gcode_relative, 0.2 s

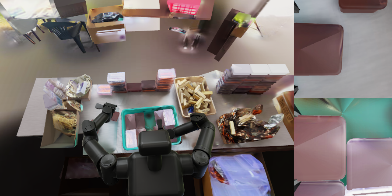R 284 -88 39, 20 1 -98, 7 -100 1, 90. L 505 376 57, 6 19 -98, 96 -27 1, 106. Camera -41 34 1436, 46 -2 -89, -5 -100 -1

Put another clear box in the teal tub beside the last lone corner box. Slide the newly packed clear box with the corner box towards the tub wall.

T1 G91 G1 X0.7 Y0.0 Z-6.9 A0.0 B0.0 C0.0 S74.5
T2 G91 G1 X0.1 Y2.4 Z-10.9 A0.0 B0.0 C0.0 S106.6
